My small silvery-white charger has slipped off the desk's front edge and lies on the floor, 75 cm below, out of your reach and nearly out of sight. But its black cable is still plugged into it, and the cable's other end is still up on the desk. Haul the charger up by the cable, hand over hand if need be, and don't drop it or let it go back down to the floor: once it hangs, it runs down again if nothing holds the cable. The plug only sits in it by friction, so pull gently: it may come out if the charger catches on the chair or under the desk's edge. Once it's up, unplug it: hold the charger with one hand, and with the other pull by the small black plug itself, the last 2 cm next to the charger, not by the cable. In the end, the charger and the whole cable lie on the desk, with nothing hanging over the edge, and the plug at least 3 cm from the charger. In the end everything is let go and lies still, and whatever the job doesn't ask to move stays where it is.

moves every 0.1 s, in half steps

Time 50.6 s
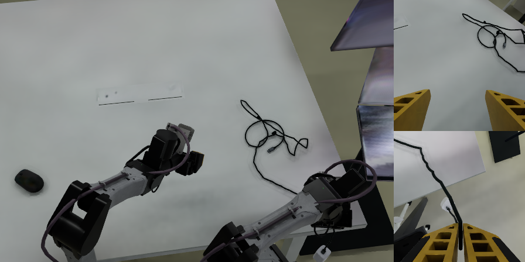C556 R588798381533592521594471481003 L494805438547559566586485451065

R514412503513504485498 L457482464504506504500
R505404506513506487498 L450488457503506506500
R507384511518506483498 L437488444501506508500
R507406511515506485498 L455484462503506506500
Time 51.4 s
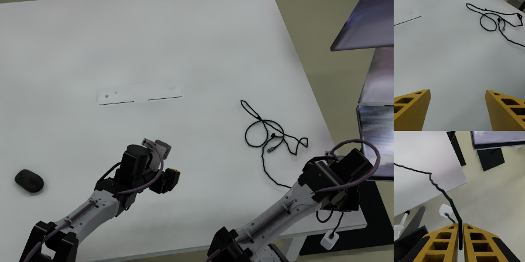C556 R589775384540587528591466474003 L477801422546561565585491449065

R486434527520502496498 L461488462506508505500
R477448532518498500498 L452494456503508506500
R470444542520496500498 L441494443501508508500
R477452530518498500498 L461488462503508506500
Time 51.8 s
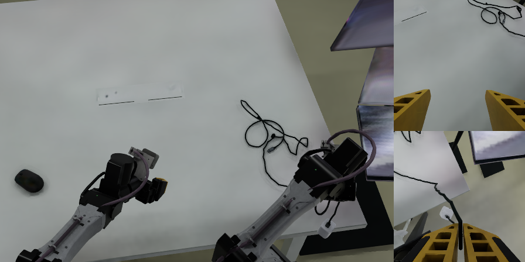C556 R585770389539585534591468475003 L469798414545562565585493447065

R471462536518498504498 L463488463506508505500
R460468547519496508498 L456496454501508506500
R453470552521494508498 L448496447501508508500
R447470554521496512498 L463490463506510505500
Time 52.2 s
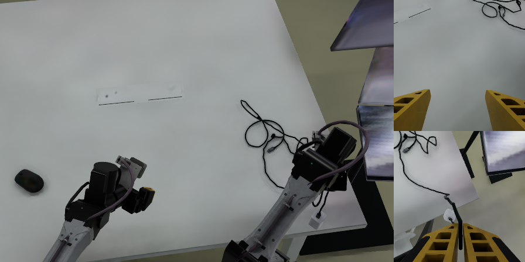C556 R580770396533586539594474478003 L462797407544563564585496447065

R443470557523496514498 L478494474504510504500
R438468561523496516498 L484502479500510504500
R435468557523498518498 L491506487500508502500
R431464556522498520498 L496502496502506502500
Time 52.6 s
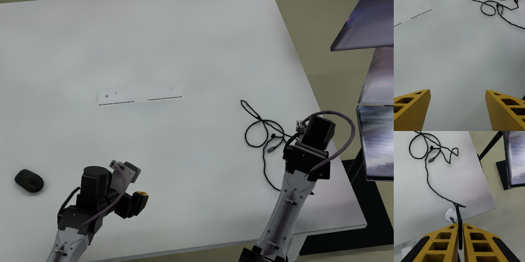C556 R568770406521586546598484485003 L458795403545562565583498444065

R429464554522500520498 L500506496
R455464538521502516498 L500508498
R449466530519502516498 L500508498
R435464530518500520498 L500508498
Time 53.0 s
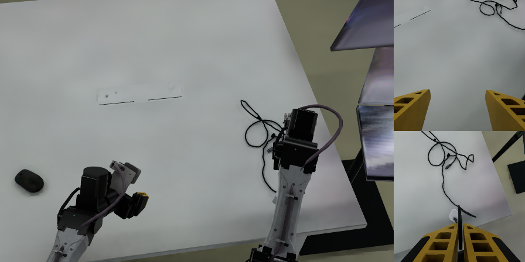C556 R558770411512586549599493488003 L458795403545562564582499443065

R419464535518496524498 L500506500
R445464527517500518498 L498504500
R442464521514500519498 L498504500
R428464520514498521498 L498504500
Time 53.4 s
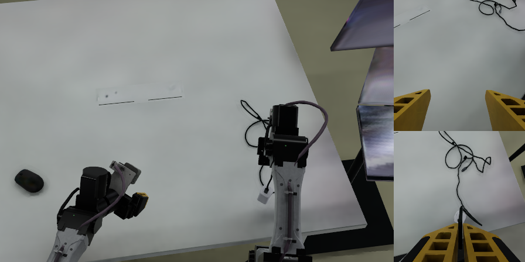C556 R547770415503586551600501491003 L458796403545562564582499443065

R412464520514496525498 L500504500
R436466517512500521498
R437464513512502523498
R425462510510498523498
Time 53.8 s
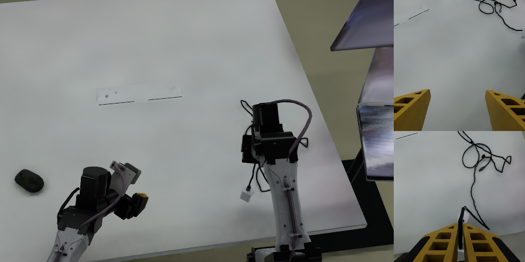C556 R535770416494586551599510495003 L458796403545562564582499443065

R411462510510496527498
R433464510508498523498
R433466506506500523498
R421464503506498525498
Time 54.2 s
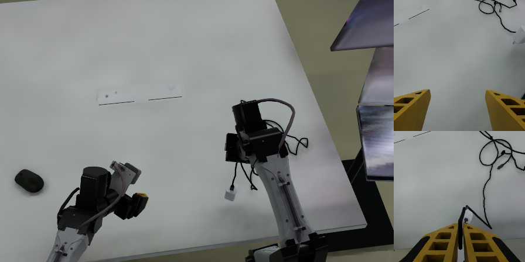C556 R524770417485586549598517499003 L458796403545562564582499443065

R407464502506496527498
R431464504506500523498
R432464502504500522498
R424462501502500524498
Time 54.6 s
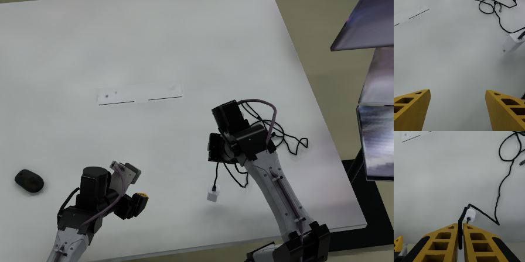C556 R512770416477586546597525502003 L458796403545562564582499443065

R423462503502498522498
R430464502502500522498
R438464503502500520498
R444462501502500520498
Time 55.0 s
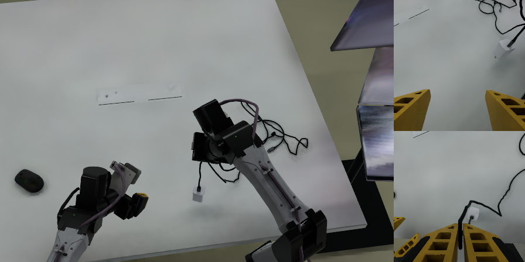C556 R501770416472586543595530503003 L458796403545562564582499443065

R456462502505500516498
R462462501505500516498
R464462501505500514498
R466462503507500515498
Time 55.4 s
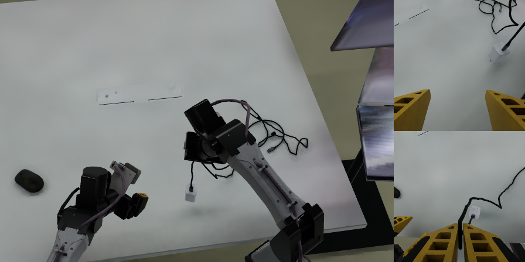C556 R497770416470586542595532502003 L458796403545562564582499443065

R468462503507500515498
R474462504507500513498
R474462504505498512498
R472462504505498512498
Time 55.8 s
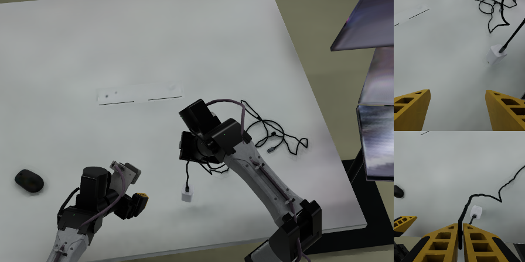C556 R494770416469586541594533502003 L458796403545562564582499443065

R476464504507498513498
R482464502507498513498
R486464503507500511498
R488464501507498511498
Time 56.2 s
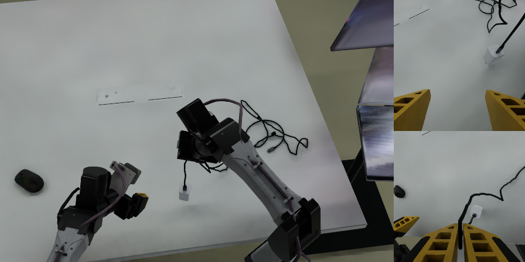C556 R492770416468585541594534502003 L458796403545562564582499443065

R488464501507498511498
R488464501507498511498
R490470501505498508498
R492480499503500506498
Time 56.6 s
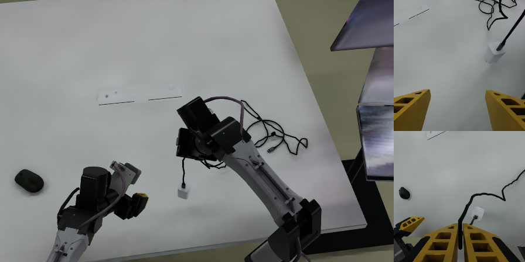C556 R491767417466583543593537503003 L458796403545562564582499443065

R496490498
R498496498
hold
hold
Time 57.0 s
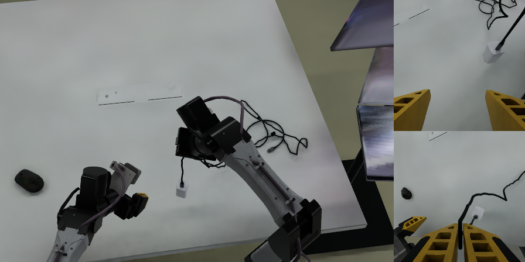C556 R491766417465583543593537503003 L458796403545562564582499443065

hold
hold
hold
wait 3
R500508498
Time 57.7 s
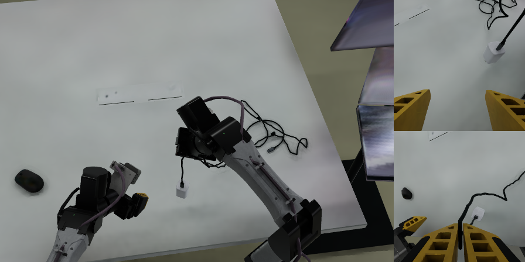C556 R491766417465583544592538503003 L458796403545562564582499443065

R500518500
R502550500
R504588500495500494498
R516600519491504489498
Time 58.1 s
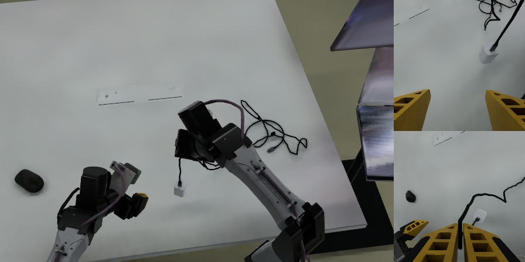C556 R490769418462579547591541505003 L458796403545562564582499443065

R529594539491508487498
R532574543493508487498
R539572554491508483498
R543574562490508481498
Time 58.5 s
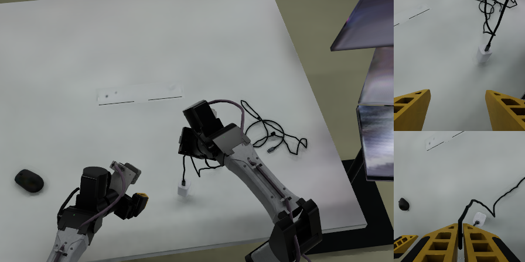C556 R493776426466580550592540499003 L458796403545562564582499443065

R543570564490508481498
R543572564489508483498
R542568566489508485498
R541568562487508485498
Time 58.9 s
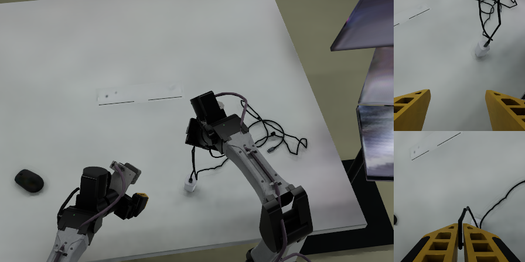C556 R499783437473583549593535492003 L458796403545562564582499443065

R539568564487508485498
R538562568489508487498
R537558563491508489498
R539566562489508489498
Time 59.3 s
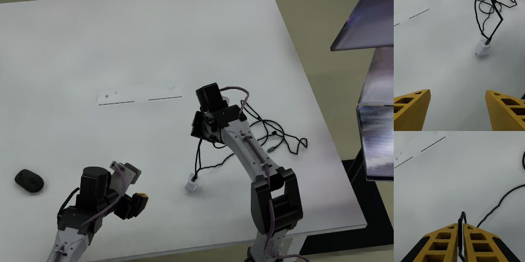C556 R503790446479585548594532486003 L458796403545562564582499443065

R537570561487508489498
R535568555487508489498
R536574553485508491498
R538576553485510491498
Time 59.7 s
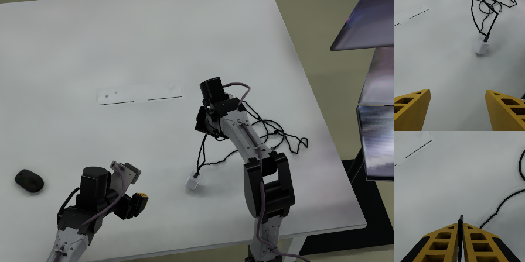C556 R508799456484588544594528479003 L458796403545562564582499443065

R536572549487508493498
R536578547485508493498
R536580547483508492498
R531570541487506493498
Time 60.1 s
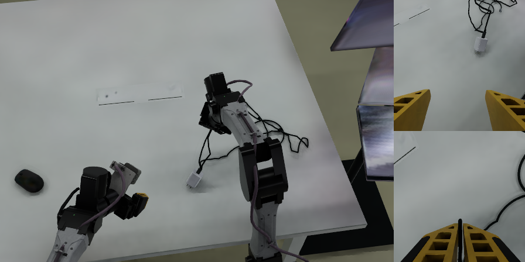C556 R512808465487591540593525472003 L458796403545562564582499443065

R533578537485508493498
R535580541484508495498
R531566531486506495498
R534570529486506495498
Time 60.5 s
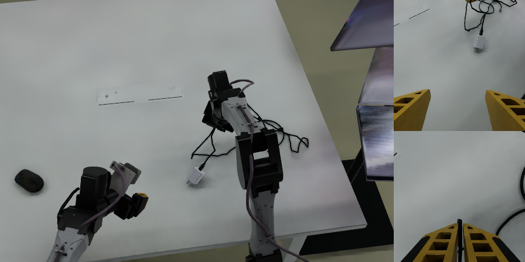C556 R514816471490593536592523468003 L458796403545562564582499443065

R531564531488506495498
R529562531488504495498
R532562525488504495498
R530556521490502495498
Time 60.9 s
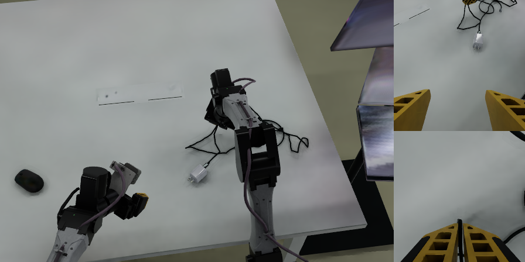C556 R517821477491593535591522465003 L458796403545562564582499443065

R528548519490500495498
R527546516490498495498
R525544512490498497498
R524544504490498497498
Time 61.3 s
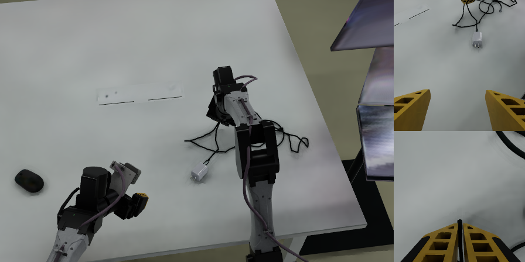C556 R519823481492593536591522465003 L458796403545562564582499443065

R524546502488500495498
R524546504490500495498
R524546506490498495498
R524544500488498495498
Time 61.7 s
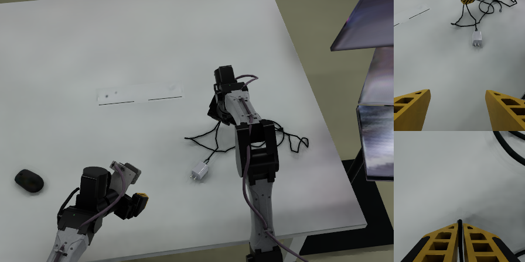C556 R519824483492593536591522465003 L458796403545562564582499443065

R520540498488498495498
R519540492488500497498
R517540487488500497498
R517540487488500497498
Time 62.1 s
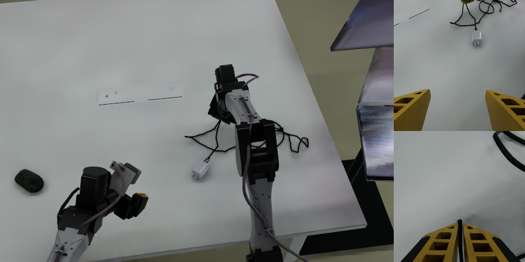C556 R520824484492593536591522465003 L458796403545562564582499443065

R519542488488500497498
R517538487488500495498
R511528489492498497498
R503516492
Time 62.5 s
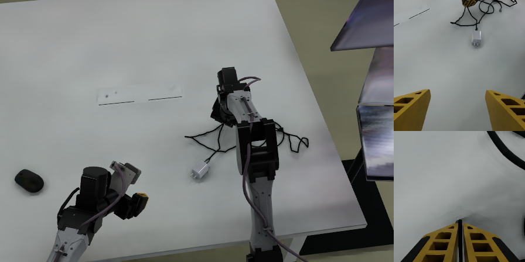C556 R522828483493594533591520464003 L458796403545562564582499443065

R499506494
R501506494
R500504496
R501506494
